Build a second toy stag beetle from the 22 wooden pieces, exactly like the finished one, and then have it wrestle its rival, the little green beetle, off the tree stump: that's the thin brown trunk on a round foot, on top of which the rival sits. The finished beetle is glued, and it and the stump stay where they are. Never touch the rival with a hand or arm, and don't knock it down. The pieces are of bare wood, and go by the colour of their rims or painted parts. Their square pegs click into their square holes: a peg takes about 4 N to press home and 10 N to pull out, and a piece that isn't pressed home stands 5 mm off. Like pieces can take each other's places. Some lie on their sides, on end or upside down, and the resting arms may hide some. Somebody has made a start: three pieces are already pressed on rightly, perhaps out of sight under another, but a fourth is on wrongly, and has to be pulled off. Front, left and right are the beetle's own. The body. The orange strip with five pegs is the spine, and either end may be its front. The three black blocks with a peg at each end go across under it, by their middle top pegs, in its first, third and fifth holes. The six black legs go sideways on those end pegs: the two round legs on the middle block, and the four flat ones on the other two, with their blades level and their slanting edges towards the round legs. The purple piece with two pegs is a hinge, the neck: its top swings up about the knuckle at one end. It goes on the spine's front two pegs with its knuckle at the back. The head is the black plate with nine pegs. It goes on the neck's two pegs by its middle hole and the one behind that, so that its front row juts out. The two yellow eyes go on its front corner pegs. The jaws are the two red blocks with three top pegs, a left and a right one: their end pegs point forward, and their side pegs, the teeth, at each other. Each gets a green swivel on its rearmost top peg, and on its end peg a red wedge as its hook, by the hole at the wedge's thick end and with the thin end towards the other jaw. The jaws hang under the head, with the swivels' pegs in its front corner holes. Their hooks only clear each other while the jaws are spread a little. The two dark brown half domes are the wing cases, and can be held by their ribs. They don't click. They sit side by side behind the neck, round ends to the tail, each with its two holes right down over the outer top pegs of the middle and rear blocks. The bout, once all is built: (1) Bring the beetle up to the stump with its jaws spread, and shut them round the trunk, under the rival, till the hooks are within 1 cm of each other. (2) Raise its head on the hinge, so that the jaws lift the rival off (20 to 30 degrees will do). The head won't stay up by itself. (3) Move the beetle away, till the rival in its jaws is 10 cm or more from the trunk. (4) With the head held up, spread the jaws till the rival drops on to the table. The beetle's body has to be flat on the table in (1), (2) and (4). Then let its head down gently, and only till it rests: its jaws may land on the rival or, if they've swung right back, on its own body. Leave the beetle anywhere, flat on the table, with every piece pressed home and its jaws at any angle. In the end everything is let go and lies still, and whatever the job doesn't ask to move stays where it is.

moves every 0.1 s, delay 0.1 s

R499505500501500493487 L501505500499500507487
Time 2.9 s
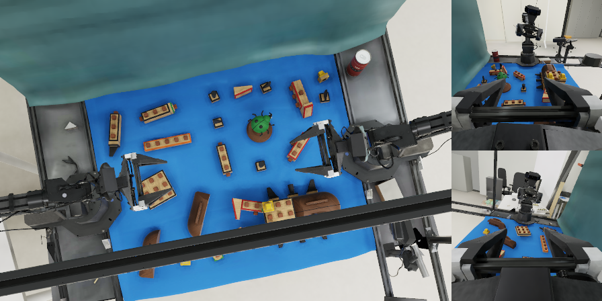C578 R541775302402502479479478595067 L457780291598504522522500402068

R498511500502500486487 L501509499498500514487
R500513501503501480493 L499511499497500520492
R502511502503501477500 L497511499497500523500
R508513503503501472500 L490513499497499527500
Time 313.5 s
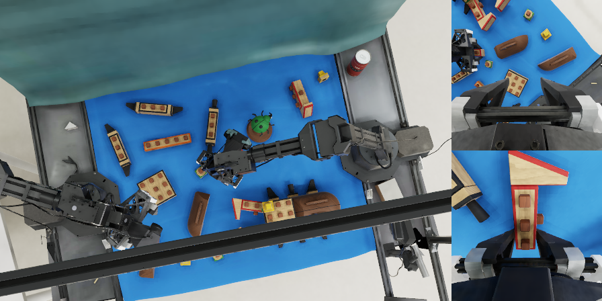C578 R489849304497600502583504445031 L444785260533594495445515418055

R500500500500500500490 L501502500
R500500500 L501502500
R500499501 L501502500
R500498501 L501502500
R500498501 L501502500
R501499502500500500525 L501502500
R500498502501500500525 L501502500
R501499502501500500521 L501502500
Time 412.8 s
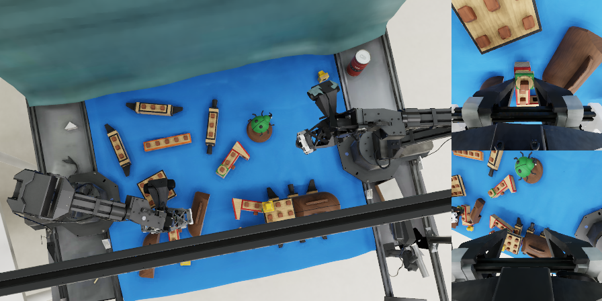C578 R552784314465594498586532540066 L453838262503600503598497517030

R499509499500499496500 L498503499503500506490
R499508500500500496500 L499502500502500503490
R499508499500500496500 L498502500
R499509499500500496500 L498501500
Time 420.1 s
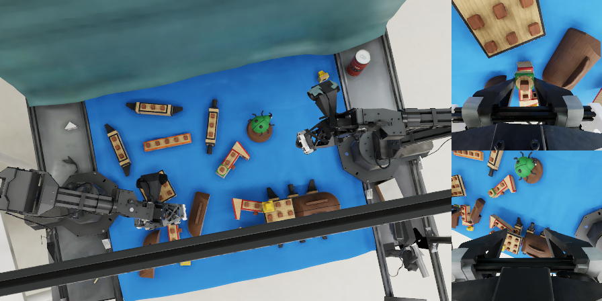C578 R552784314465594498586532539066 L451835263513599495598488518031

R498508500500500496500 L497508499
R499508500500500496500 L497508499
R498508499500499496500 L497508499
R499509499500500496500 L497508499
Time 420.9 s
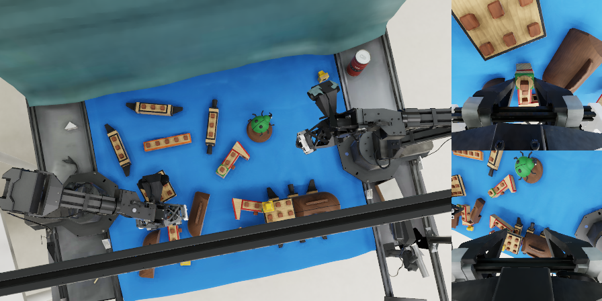C578 R552784314465594498586532539066 L451838263513599495598488518031

R499508499500500496500 L500500500500500500490
R499509500500500496500 L500500500
R498508500500499496500 L499500500
R498508500501500496500
R499509500501500496500 L498499498
R498508499500499496500 L495500497499501501490
R498509499500499496500 L495503497
R499508499500499496500 L495506498
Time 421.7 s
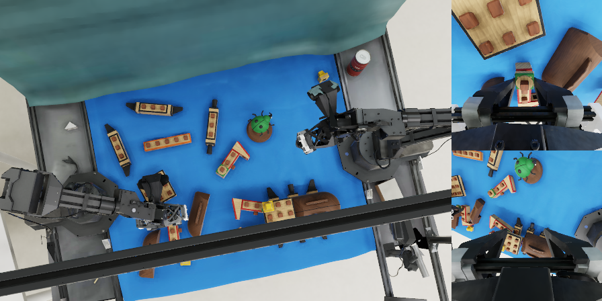C578 R552784314465594498586532539066 L451837263513599495598488518031

R499509499500499496500 L498507498
R499509500500499496500 L500509498
R499509500500500496500 L501507498
R499509499500499496500 L502504497
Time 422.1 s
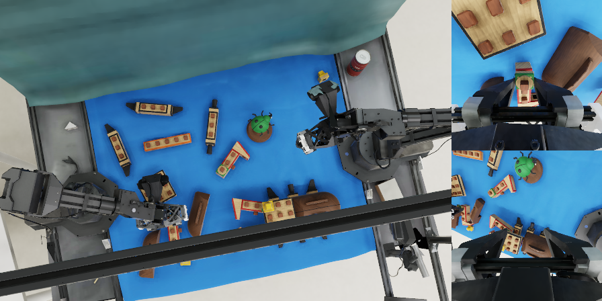C578 R552784314466594498586532539066 L452838263514599494597487518031

R498508500500500497500 L502501497
R498508500500500496500 L501499497
R499508499500499496500 L501499497
R498508500500500496500 L501501497
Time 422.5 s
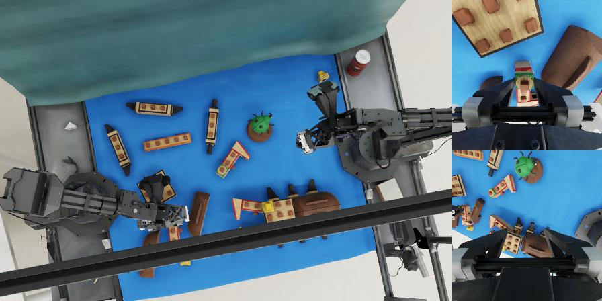C578 R552784314465594498586532539066 L452838262513599494598488518031

R498509499500499496500 L502504498
R498509500501499496500 L502505498
R499508500500499496500 L501506498
R499508500500500496500 L503504498
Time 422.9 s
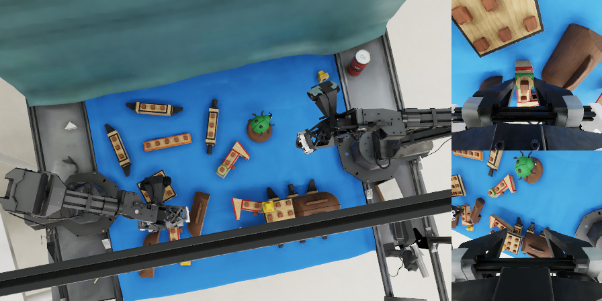C578 R552784314466594498586532539066 L453838262513599494598488517031

R498508500500500496500 L501505498502500502490
R498508500500500497500 L500507499504501505490
R498508500500500497500 L500506499505501507490
R498509500500500496500 L499505499505501507490
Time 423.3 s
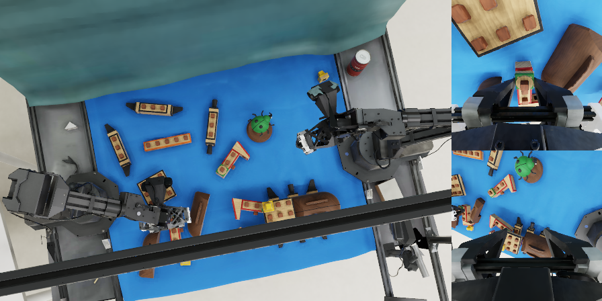C578 R552784314465594498586532540066 L453839262510599497598490517031

R499508500501500496500 L500503499505501507490
R499509500501500496500 L500501500505501507490
R499509500500500496500 L500501500505500507490
R499508499500499496500 L499501500505501507490
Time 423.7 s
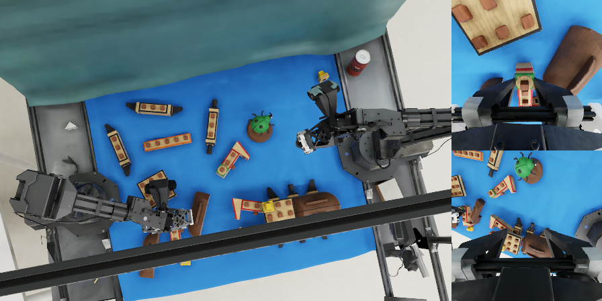C578 R552784314465594499586532539066 L453840262503600502599497516031

R499508500500500496500 L500501499504501505490
R499508499500499496500 L499502499502501503490
R499509500500499496500 L498502500
R499509499500500496500
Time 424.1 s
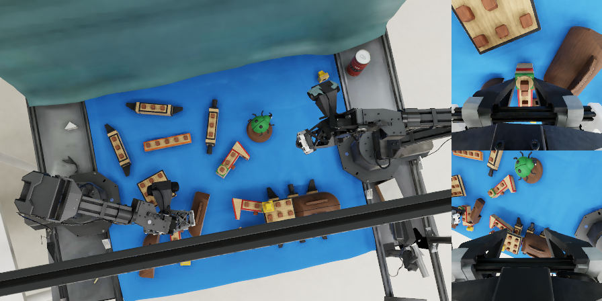C578 R552784314466594498586532539066 L453839262498600506599501516031

R499508499500500496500 L500500500500500500490
R498509500500500496500 L500500500
R499509501501500496500
R499508500501499496500
R499508500500499496500
R498508500500500497500
R498508500500500497500
R499509500500500496500
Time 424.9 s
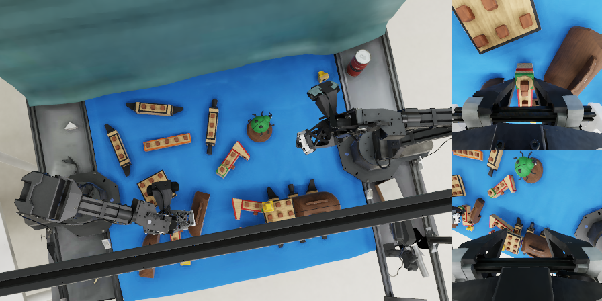C578 R552784314465594498586532540066 L453839262498600506599501516031

R499508500500500496500
R499508500500500496500
R499509500500500496500
R499509499500500496500
R499509500500500496500
R499509499500499496500
R499509500500500496500
R499509500500500496500
R499508500500500496500
R499509500500500496500
R499509499500500496500
R499509500500500496500
R499508500500500496500
R498509500500500496500
R499509500500500496500
R499509500500500496500
R499509500500500496500
R499508500500500496500
R499509500500500496500
R499509500500500496500
R498509499500500496500
R499508499500500496500 L500503500501499501490
R499508500500499497500 L500505500502499503490
R499509500500499496500 L498507500501500503490
R499508500500500496500 L500500500500500500490
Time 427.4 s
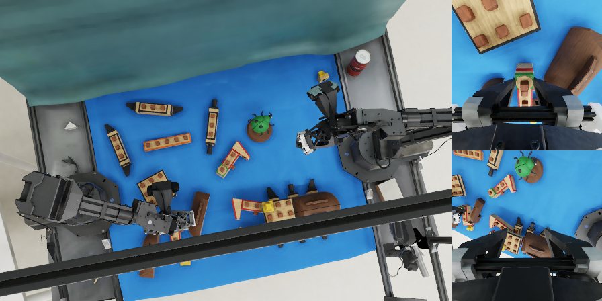C578 R552784314465594498586533540066 L453839262497600506599501516031

R499509500500500496500
R499508500501500496500
R499509501501500496500
R499508500501499496500
R499508499500499496500 L499502500
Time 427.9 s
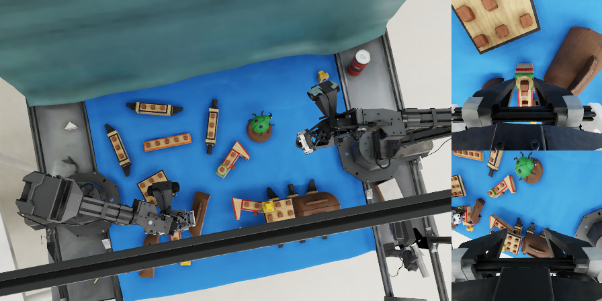C578 R552784314465594498586532540066 L453839262497600507599502516031

R499509499500500496500
R499509500500500496500 L498503500497499501490
R499509499500500496500 L497505501495499501490
R499509499500499496500 L495508501496499501490
R499509499500499496500 L494510501498498502490
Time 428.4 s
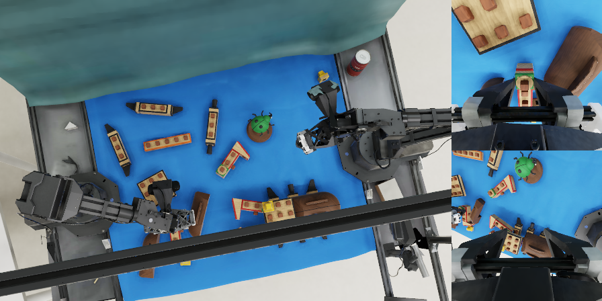C578 R552784314465594498586532540066 L453840262497600503599502516031

R499509499500500496500 L495510500500499503490
R499509499500500496500 L494512501500499503490
R499509500500500496500 L493513501500499503490
R499509501500500496500 L492514500500499504490
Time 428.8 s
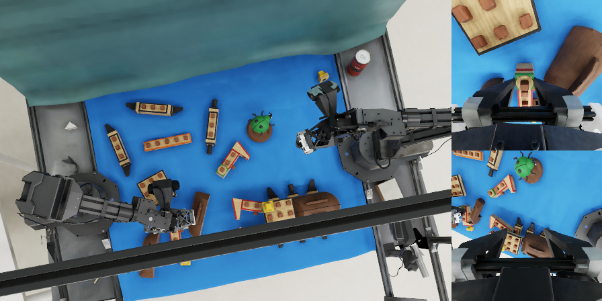C578 R552784314465594498586532539066 L453840262498600502599502516031

R499508499500499496500 L491516501501499505490
R499509499500500496500 L500500500500500500490
R499509500500500496500 L500500500
R499508499500500496500
R498508500500499496500 L498502499
R499509500500499496500 L499502500
R498508500500500497500
R499508500500500497500 L498502500
R499508500501500496500 L498502500
R499508500501500496500 L498502499500500501525
R499509500500500496500 L498502500500500501525
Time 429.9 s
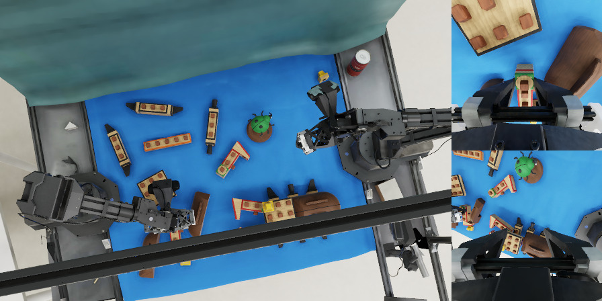C578 R552784314465594498586532540066 L453841262498600502599502516032

R498508500500500497500 L498502500500500501521
R498508500500500496500
R499509499500500496500 L498502500
R498508500500500497500 L498501499
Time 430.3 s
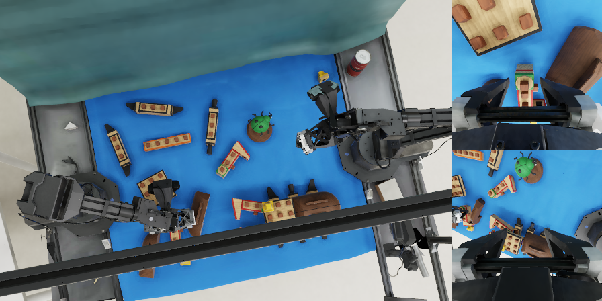C578 R552784314465594498586532539066 L453841262497600502599502516054

R499508499500499496500 L500501499
R499509500500500496500
R499509499500500496500
R499509499500499496500
R499509499500499496500
R499509500500500496500
R499510500500500496500
R499509500500500496500
R499508499500499496500
R499508500500500496500
R499509500500500496500
R499509500500499496500
R499508499500499496500
R499508500500500496500
R499508499500500496500
R499509500500500496500
R499509500501499496500
R499509500501500496500
R499509500500500496500
R499508499500500496500
R499508500500500496500
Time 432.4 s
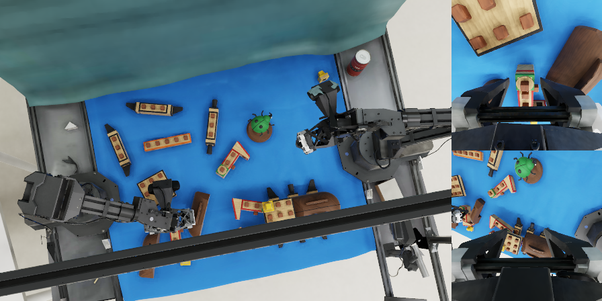C578 R552784314465594498586532539066 L453842262497600502599503516054

R499509500500499496500
R499509499500499496500
R499508499500499496500
R499508499500500496500
R498508500500500496500
R499509500500500496500 L501489499
R499509500500500496500 L501479499
R498508500500499497500 L504468504
R498508500500499496500 L507461510
R499509500500499496500 L510468534499499497500
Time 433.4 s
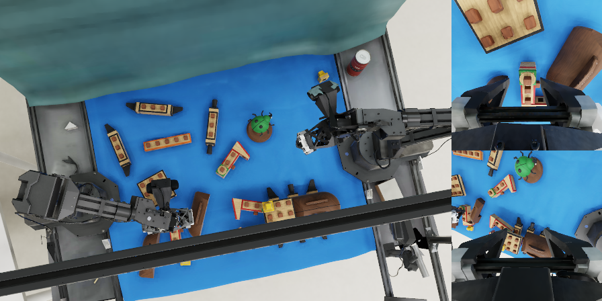C578 R552784314465594498586532540066 L452836262495600502599504515054

R499508500501500496500 L512479556499498497500
R499508500500500496500 L506488573499496498500
R498509500500500496500 L501491578499496498500
R498508500500500497500 L492492578499496498500
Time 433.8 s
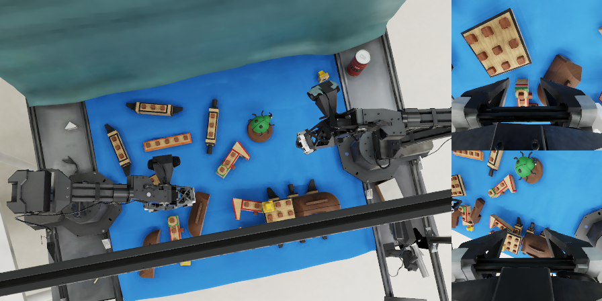C578 R552784314465594498586532540066 L453830281495600501599504515054

R499508500500499496500 L486492577500496497500
R499509500500500496500 L478493573500497497500
R499508500500500496500 L474493570500497497500
R499509500500500496500 L471495561501497497500
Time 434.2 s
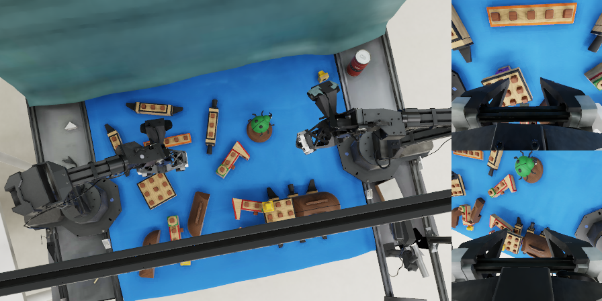C578 R552784314465594498586532540066 L446829306496600499598504517054

R499509500500500496500 L470497555501497497500
R499509500501500496500 L476504542501498497500
R498508500501500496500 L479511531
R498508500500499496500 L490518517
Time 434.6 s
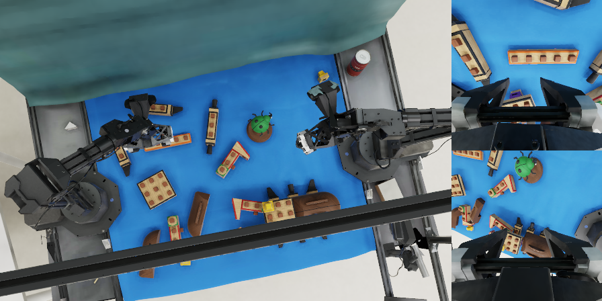C578 R552784314466594498586532540066 L436830323499600499598501519054

R499508499500500497500 L495523507
R499509500500500496500 L499516502
R499508499500499496500 L500507502
R499509500500500496500 L501502502
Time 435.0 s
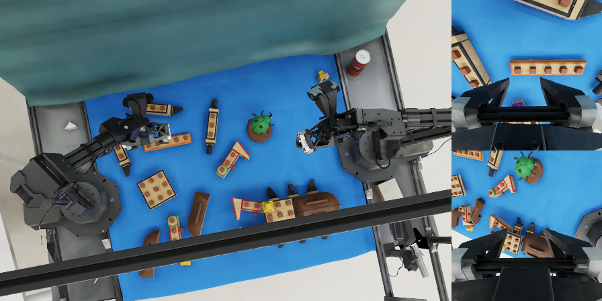C578 R552784314465594498586532540066 L434836325499600499598501520054

R499508500500500496500 L500501502
R498508500500500496500 L500501502
R499508500500500496500
R499509499500500496500
R498509500500500496500
R499508500500499496500
R498508500500500496500 L500500502
R499508499500499497500
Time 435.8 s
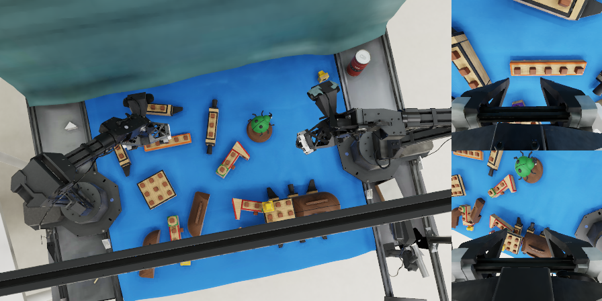C578 R552784314465594498586532540066 L434836325499600499598501520054

R499509500500500496500
R498509500500500496500
R499509500500500496500
R499508500500500496500
R499509500501500496500
R498509500500500496500
R499508500500500496500
R499509499500500496500
R499509499500500496500
R499508500500500496500
R498508500500499496500
R499509499500499496500
R499508499500500497500
R498509500500500496500
R498508500501500496500 L500502500500499500500
R498508500500500496500 L500505499
R499509501500500496500 L499507499
R499509499500499496500 L497509498499498500500
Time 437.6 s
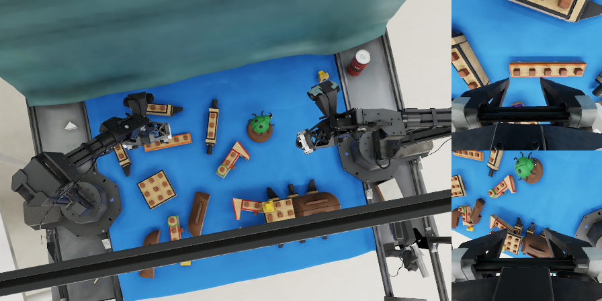C578 R552784314465594498586532539066 L435837326500600499598500520054

R499509499500499496500 L497510496
R498508499500499496500 L498509498
R499509499500500496500 L499510498
R499507500500499497500 L498509497
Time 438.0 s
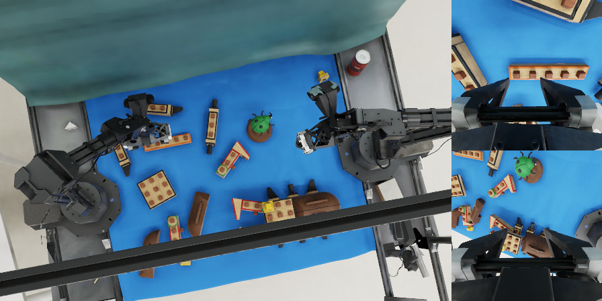C578 R552784314465594498586532539066 L434840326500600499598500521054

R499509500500499496500 L499507497
R499509500500500496500 L499504497
R499509500500500496500 L498502497
R499509500500500496500 L498502498
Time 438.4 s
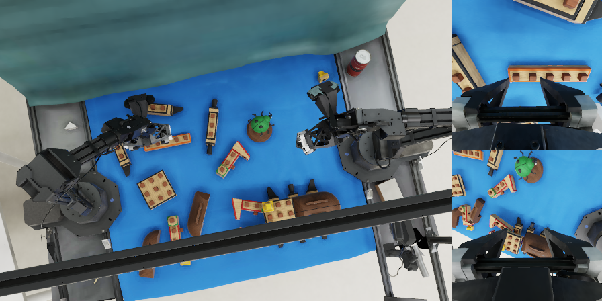C578 R552784314465594498586532540066 L434841326500600499598500521054

R498508500501499496500 L498501498
R499509499500500496500 L497502496
R498508500500500497500 L498502497
R499509500500500496500 L498502497
R499508500500500496500 L498501497
R499509500500500496500 L499501497
R499508499500500496500 L498502497
R499508499500499496500 L499501498
R499507499500500497500 L498501498
R499508500500500496500 L498501497
R499508500501499496500 L498501497
R498508500500500497500 L498501497
R498509500500500496500 L498501497
R498509500500500496500 L498501497
R499509500500500496500 L498501497
R499508499500499496500 L499500498
R499509499500499496500 L498501497
R499509500500500496500 L498501497
R499510500500499496500 L498501498
R498508500500500496500 L498501497
R499509500500500496500 L498501498
R499509500501500496500 L499501498
R499509500501500496500 L498502497500500501500
R499508500501500496500 L497504495
R499508499500499496500 L497503495
R499509499500499496500 L498502496
R498508499500499497500 L499502496
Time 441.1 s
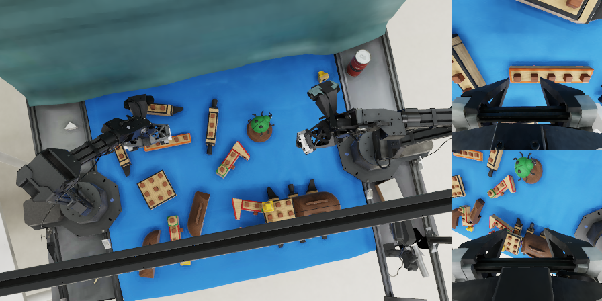C578 R552784314466594499586532539066 L434842326499600499598501521054

R499508500500500496500 L499501497
R499509499500500496500 L499501496
R499509499500500496500 L499501496
R498508499500499497500 L499501497
R498508500500499496500 L500500497
R499508499500499496500 L499500498
R499509499500499496500 L499501497
R498508499500500496500 L499501498
R499508499500499496500
R498508500500500497500
R498508500500500496500
R498508499500499496500
R499508499500499497500 L499500498
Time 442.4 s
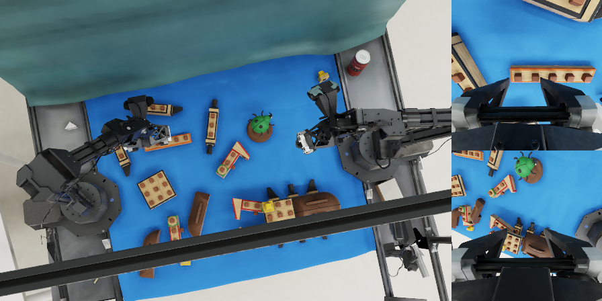C578 R552784314465594498586532539066 L433842325499600499598501521054

R499508499500499496500
R499508499500499496500
R499509499500499496500
R498509500500499496500
R499510500500499496500
R499508500500500496500
R499509500501500496500
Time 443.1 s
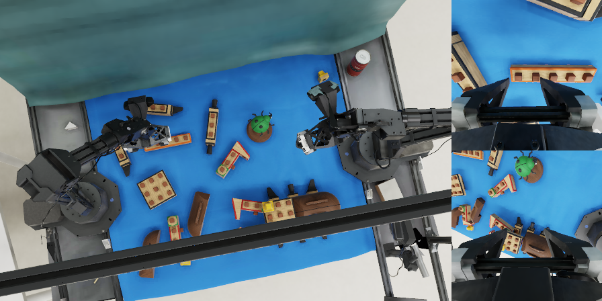C578 R552784314465594498586532540066 L433842325499600498598502521054

R498508500501500496500
R498508500500500496500
R499508499500500496500
R499508499500500496500
R499508499500500496500 L502500501500501499500
R498508500500500497500 L504500503
R498508500500500497500 L503503502
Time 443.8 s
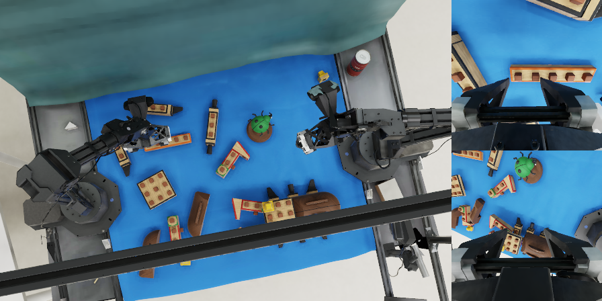C578 R552784314466594498586532540066 L434842325499600498598501521054

R499508499500500496500 L501506501
R499508499500499496500 L501508501
R499508499500499496500 L499509500
R499508499500500496500 L498508499
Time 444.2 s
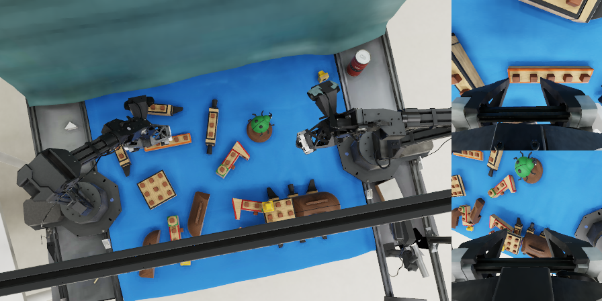C578 R552784314465594498586532540066 L434843325500600500598500521054

R499508500500500496500 L498508498
R498509500500500496500 L499508498
R498509500500500496500 L498509498
R498508499500500496500 L498508498
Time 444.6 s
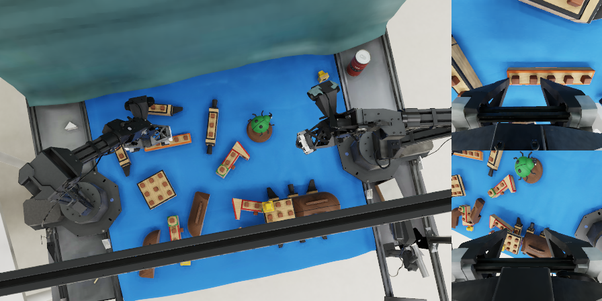C578 R552784314466594498586532540066 L434844326500600500598500521054

R498508500500500496500 L499508499
R498508499500499497500 L499507498
R499508500500499496500 L498506497
R499508499500500496500 L499504497
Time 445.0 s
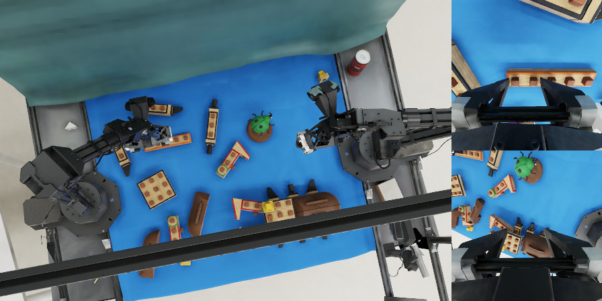C578 R552784314465594498586532540066 L434845326500600500598500521054

R499509500500500496500 L498504497
R498508500500500497500 L498504498
R498508500501499497500 L498504498
R498508500500500496500 L498504498
R499509500500500496500 L498504498
R499509500500500496500 L499504498
R499508500500500496500 L499504499
R499509500500500496500 L498504498
R499508500500500496500 L498504498
R499508500500500496500 L499504499
R499508500500500496500 L498504498
R499509500500500496500 L499503499
R499508500500500496500 L498504498
R499508499500499496500 L499503499
R499508500500500496500 L498504499
R499509500500500496500 L498504498
R499509500500500496500 L499503499
R499509500500500496500 L498504498
R499508500500500496500 L498504498
R499508500500500496500 L499504499
R498508500500500496500 L498504498
R499509500500500496500 L499504498
R498508500500500497500 L498505498
R498508500500500497500 L497506498
R499509500500500496500 L497506499
